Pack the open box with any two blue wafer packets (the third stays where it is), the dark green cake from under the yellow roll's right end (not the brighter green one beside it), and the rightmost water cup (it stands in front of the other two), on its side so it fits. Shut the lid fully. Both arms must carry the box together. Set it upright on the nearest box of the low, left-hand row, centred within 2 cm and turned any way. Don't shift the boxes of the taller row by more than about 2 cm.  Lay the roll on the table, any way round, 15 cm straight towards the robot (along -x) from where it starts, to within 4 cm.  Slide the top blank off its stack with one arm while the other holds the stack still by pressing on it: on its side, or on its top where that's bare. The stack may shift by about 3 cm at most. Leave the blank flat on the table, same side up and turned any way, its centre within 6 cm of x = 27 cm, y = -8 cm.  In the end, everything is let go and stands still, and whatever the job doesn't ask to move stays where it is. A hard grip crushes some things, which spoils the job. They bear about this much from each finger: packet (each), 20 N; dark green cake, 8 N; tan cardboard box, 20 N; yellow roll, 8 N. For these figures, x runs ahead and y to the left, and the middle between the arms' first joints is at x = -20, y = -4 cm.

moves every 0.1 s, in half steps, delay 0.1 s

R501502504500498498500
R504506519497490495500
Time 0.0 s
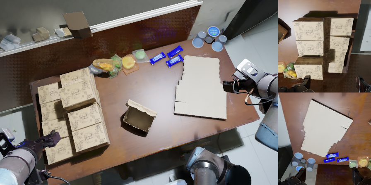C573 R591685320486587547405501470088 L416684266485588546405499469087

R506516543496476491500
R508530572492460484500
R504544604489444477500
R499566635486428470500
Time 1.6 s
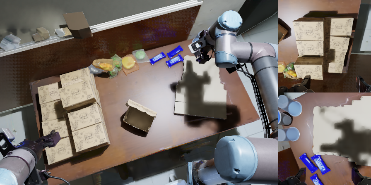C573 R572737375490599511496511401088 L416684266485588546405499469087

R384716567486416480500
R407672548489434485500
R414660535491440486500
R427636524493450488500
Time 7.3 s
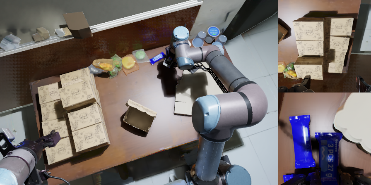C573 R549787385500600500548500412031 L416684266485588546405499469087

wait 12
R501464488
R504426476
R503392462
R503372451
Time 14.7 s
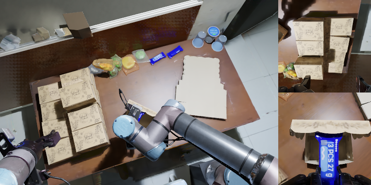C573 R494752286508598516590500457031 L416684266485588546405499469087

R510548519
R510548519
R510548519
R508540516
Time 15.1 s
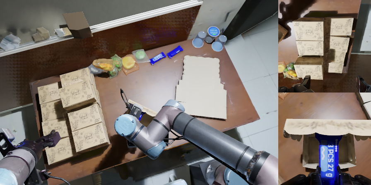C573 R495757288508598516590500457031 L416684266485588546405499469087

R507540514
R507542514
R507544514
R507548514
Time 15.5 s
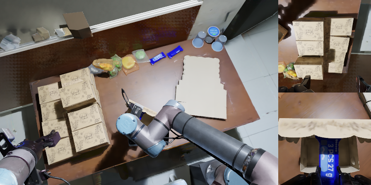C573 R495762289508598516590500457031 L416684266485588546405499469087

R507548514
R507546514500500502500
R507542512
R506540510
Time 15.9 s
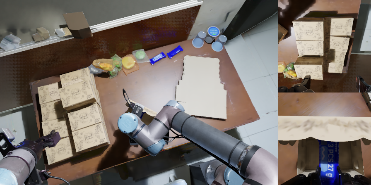C573 R496768291508598516590500457031 L416684266485588546405499469087

R504536507
R503534505
R501532502
R501530502
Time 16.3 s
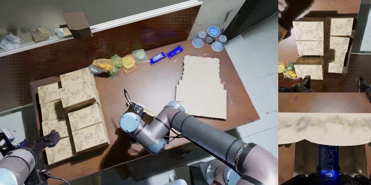C573 R497772292507598516590501457031 L416684266485588546405499469087

R501526502
R501524502
R501522502
R501520502
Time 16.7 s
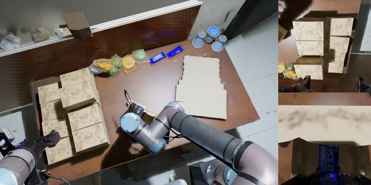C573 R497775292507598516590501457031 L416684266485588546405499469087

R502518500
R500516500
R500514500
R500514500
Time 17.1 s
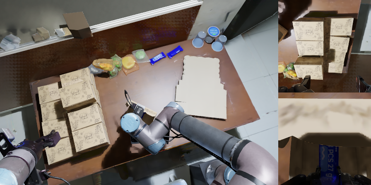C573 R497777292507598516590501457031 L416684266485588546405499469087

R500512500
R500512500
R502512500
R502512500
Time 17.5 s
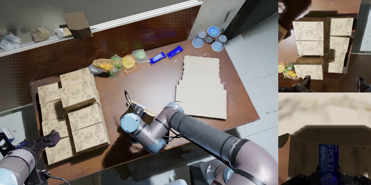C573 R497778292507598516590501457031 L416684266485588546405499469087

R502512500
R501512502
R500510502
R500510502
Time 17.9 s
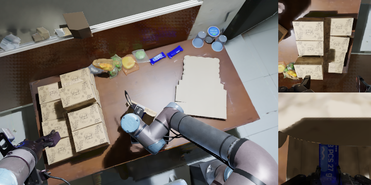C573 R497779293507598516590501457031 L416684266485588546405499469087

R500510500
R500510500
R502510500
R502508500
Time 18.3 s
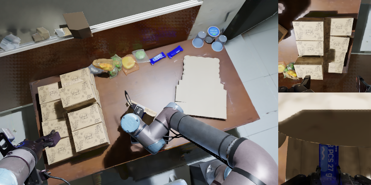C573 R497780293507598516590501457031 L416684266485588546405499469087

R500506500
hold
hold
hold
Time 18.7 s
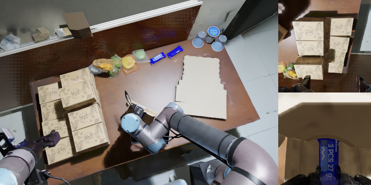C573 R497781293507598516590501457031 L416684266485588546405499469087

hold
hold
hold
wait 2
R500498500500500500510
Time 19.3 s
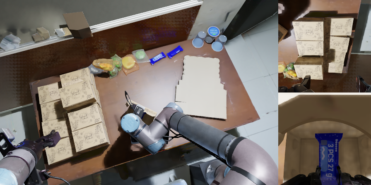C573 R497781293507598516590500457031 L416684266485588546405499469087

R500498500500500500511
R500498500498500500510
R502498500498500500511
R500498500500500500505
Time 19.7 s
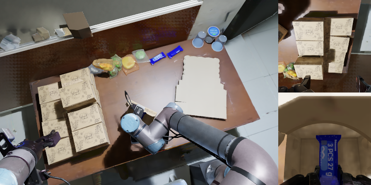C573 R497781293507598516590500457038 L416684266485588546405499469087

hold
hold
hold
hold
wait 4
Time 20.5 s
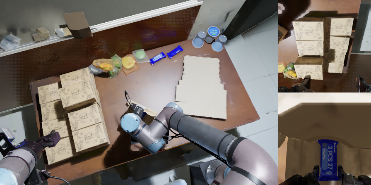C573 R497780293507598516590500457041 L416684266485588546405499469087

hold
R500460498
R499416496
R496376491500500498500
R490348489
R487336485502500499539
R486328480500500500539
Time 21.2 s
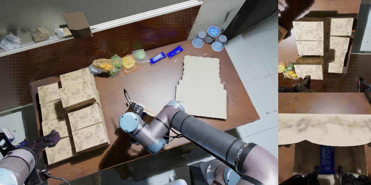C573 R497769292508598516590500457041 L416684266485588546405499469087

R488326481496500501539
R490322483493500504539
R492322484488500505531
R491320486486502507516
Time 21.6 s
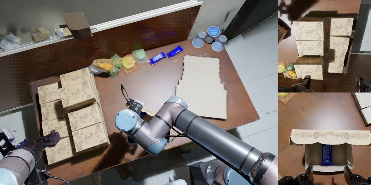C573 R495748290508599515590500457071 L416684266485588546405499469087

R494362490488500507500
R496406493491500504500
R499444498495500503500
R498472500
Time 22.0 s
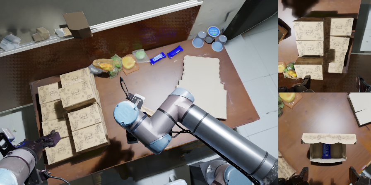C573 R494731288505599510590500456080 L416684266485588546405499469087

R500484500
R500492502
R500496502
R500498502
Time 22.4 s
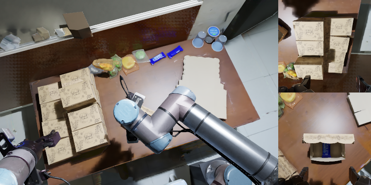C573 R494729288505599509590500456080 L416684266485588546405499469087

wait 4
R499504506500504502500
R496512526501512506500
R493522556499524512500
R494536595500540518500
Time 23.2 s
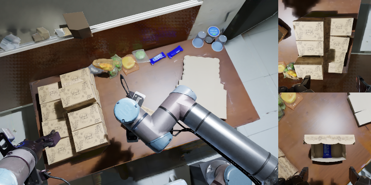C573 R494728289504599510589501455080 L416684266485588546405499469087

R496550639500558527500
R506560682500574535500
R522570723500588543500
R544576759501600549500
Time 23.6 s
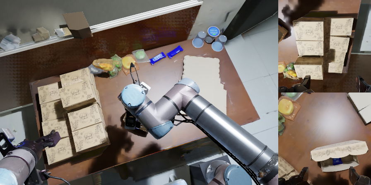C573 R493733305495599510577510437080 L416684266485588546405499469087

R544562708501580541500
R569562730502588546500
R600564747503594550500
R587552699501576539500
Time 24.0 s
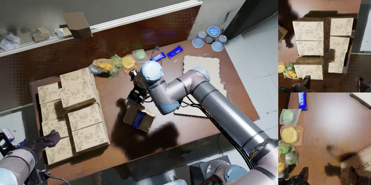C573 R498741333481597515545522414080 L416684266485588546405499469087

R624554724504586546500
R663556740504594552500
R640544691504576544500
R681546707507586551500
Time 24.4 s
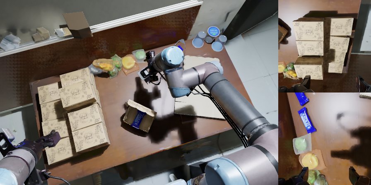C573 R512747360470592526507529405080 L416684266485588546405499469087

R640534648503562538500
R685536665506574545500
R731538671508582551500
R694532636508568543500
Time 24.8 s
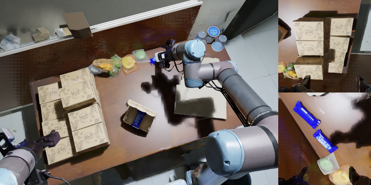C573 R532751382463585539472529409080 L416684266485588546405499469087

R735532635511574548500
R763530622512576552500
R715524590511560542500
R742524580514564544500
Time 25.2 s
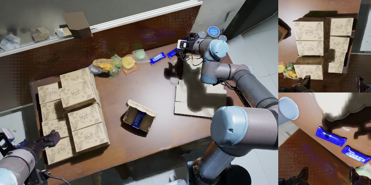C573 R559754400462575554439524424080 L416684266485588546405499469087

R755522562516564545500
R703518544512550536500
R715516530514552538500
R712514515514548536500
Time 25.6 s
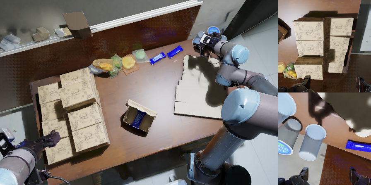C573 R587756408465564568419516444080 L416684266485588546405499469087

R713514505514548536500
R700512496515544534500
R669512488514536528500
R624510486510526521500
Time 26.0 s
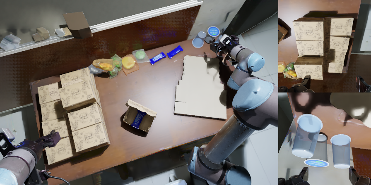C573 R612757410471555578408506461080 L416684266485588546405499469087

R581508488507516514500
R545508492502510509500
R522506495501504504500
R509506496
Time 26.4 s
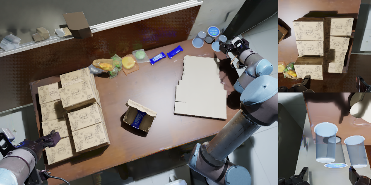C573 R624758409474550583405501469080 L416684266485588546405499469087

R503506497
R500506498
R500504498
hold
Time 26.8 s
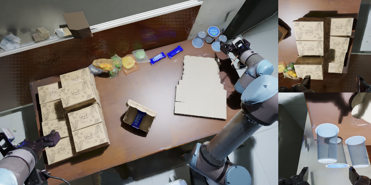C573 R625758409474550583405500470080 L416684266485588546405499469087

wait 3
L501500506
L499502520498494500500
L502504544497486497500
L503508575495478497500
L508514607493468496500
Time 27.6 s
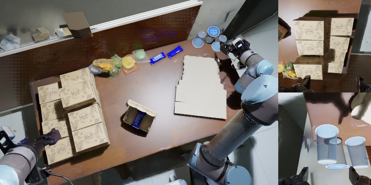C573 R625758408474550582405500470080 L416685268484588545406500467087

L513524639490460498500
L520536667490454498500
L531550692490446500500
L544566714491442502500
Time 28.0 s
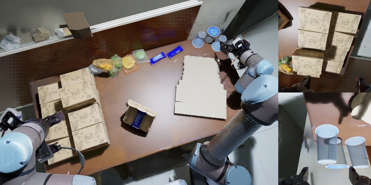C573 R625758408474550582405500470080 L417687283479590538412499453087

L559584730492438506500
L550570680496452507500
L563586685498450510500
L575604688501450513500
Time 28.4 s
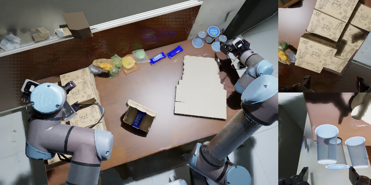C573 R625758408474550582405500470080 L423695308469591529425496433087

L592628704505446515500
L577606662505458514500
L589622663509456514500
L598636661512456517500
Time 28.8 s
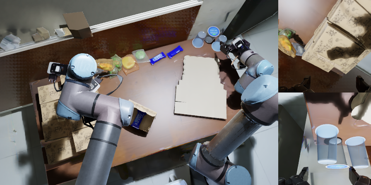C573 R625758408474550583405500470080 L432708330459589522441493420087

L609654663514456520500
L589626628513466515500
L593632620515468516500
L594634608515470516500
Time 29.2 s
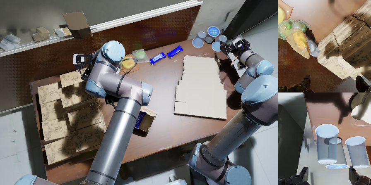C573 R625758408474550583405500470080 L443724349450584518456493410087

L595638603517472516500
L591632591517474516500
L579616574515478514500
L559588555512484511500
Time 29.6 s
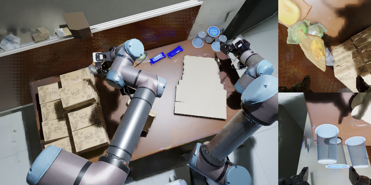C573 R625758408474550583405500470080 L454740361442580517468497405087

L539558534508490508500
L522534520505494505500
L512518509
L505510505
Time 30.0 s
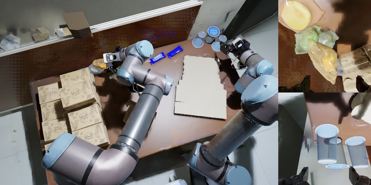C573 R625758408474550583405500470080 L459748366438577517473500404087

L503506503
hold
hold
hold
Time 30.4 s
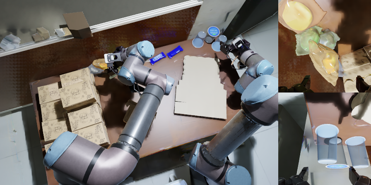C573 R625758408474550583405500470080 L460749366438576517473500404087

hold
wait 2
L494508501499496496470
L489520504499492494470
L482530506498488491470
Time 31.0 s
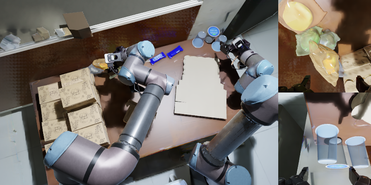C573 R625758408474550583405500470080 L460750366438577517473500404087

L478536507498486489490
L477536509498486489482
L480534508498486491495
L480530508497490493500
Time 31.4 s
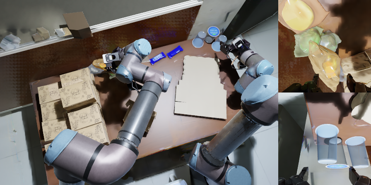C573 R625758408474550583405500470080 L458753367440579513478500402057

L482528506499492496500
L483526504499494496500
L483524504
L485522505
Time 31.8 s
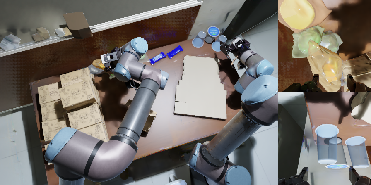C573 R625758408474550583405500470080 L456757368441580511482500402057

L485520503
L487520503500496498500
L487518501
L489518502
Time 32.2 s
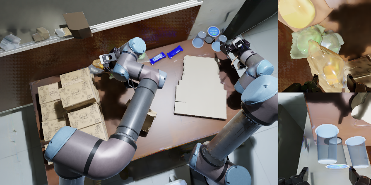C573 R625758408474550583405500470080 L454759368442581510483500401057

L489516502
L489514502
L491512502
L492512500499498498500
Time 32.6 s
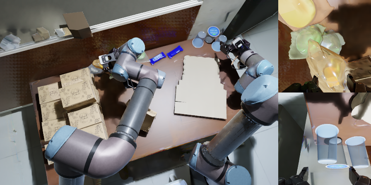C573 R625758408474550583405500470080 L453761369442581510484500401057

L492510500
L492510500
L494508501
L494508501
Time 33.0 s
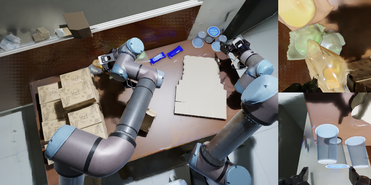C573 R625758408474550583405500470080 L453762369443581509485500401057

L494508501
L494508501
L494508501
L494508501
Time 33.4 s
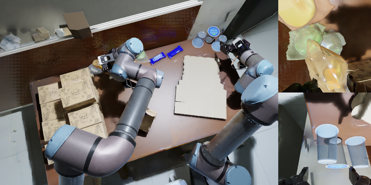C573 R625758408474550583405500470080 L452763369443582509485500401057

L494508501
L494508501500498500500
L494508501
L496506499
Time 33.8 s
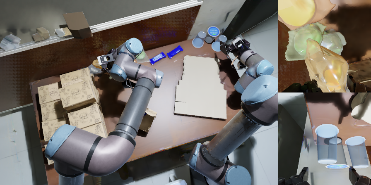C573 R625758408474550583405500470080 L452764369443582509485500401057

L498504500
L498500500
hold
L498500500500500498483
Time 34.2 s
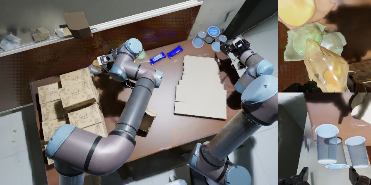C573 R625758408474550583405500470080 L451764369443582508485500401057

L500500500500500498483
L500500500500500498483
hold
L500498500500500500493
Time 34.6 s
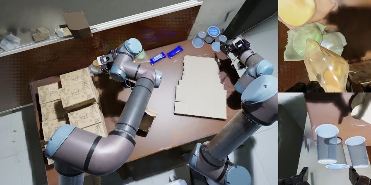C573 R625758408474550583405500470080 L451765369443582508486500401043

hold
hold
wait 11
L500500500500500500506
L500500500500500500506
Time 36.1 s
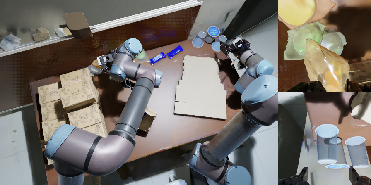C573 R625758408474550583405500470080 L451764369443582508486500401040

L500500500500500500506
L500500500500500500506
hold
hold
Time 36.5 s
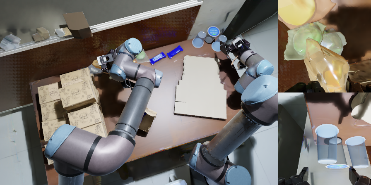C573 R625758408474550583405500470080 L451764369443582508486500401046

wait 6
L500500500500500500494
L500500500500500500494
L500500500500500500494
hold
